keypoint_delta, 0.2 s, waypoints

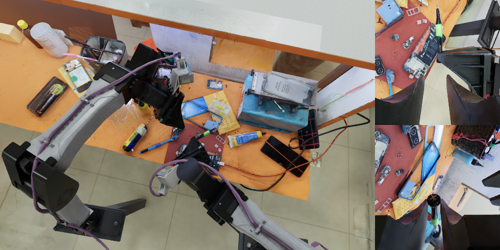R 17 641 134, -36 62 70, -35 -78 51, 16. L -22 587 187, 78 59 -20, 29 -63 -72, 29. Camera 774, 0 96 29, 100 0 0

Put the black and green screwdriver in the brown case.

R485514485480468520486491496 L518517489500500495496506500
